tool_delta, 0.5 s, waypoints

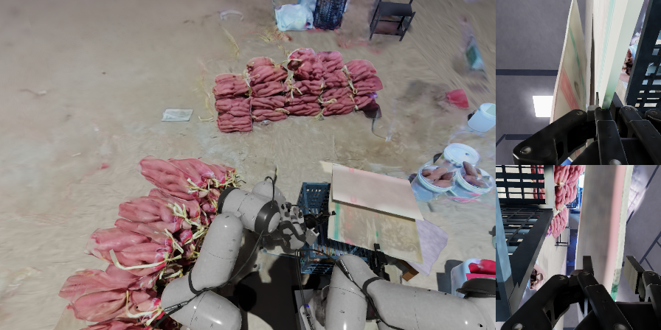R 585 1105 359, 14 -3 99, -3 -100 -3, 40. L 423 1097 528, 96 0 29, 0 100 0, 9. Camera 1508, -1 79 62, 100 1 0

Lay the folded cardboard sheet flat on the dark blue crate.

R517560457528508547499 L498503482500498500492
